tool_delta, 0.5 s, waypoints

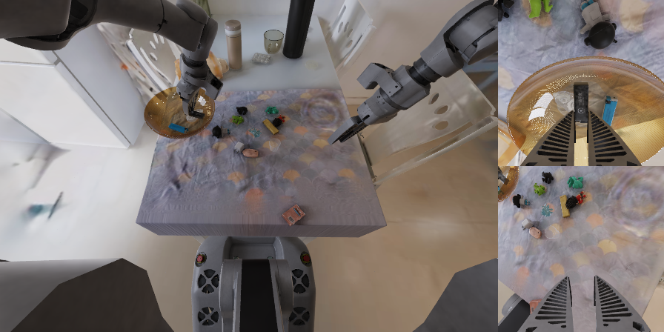R 277 492 386, -35 94 3, 86 31 40, 43. L -231 570 587, -32 94 13, -35 1 -94, 21. Base. Head 0 60. Camera 633, 0 86 51, 100 0 0

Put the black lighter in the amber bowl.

R500500500500501500501 L503503514500500500494 B500500500
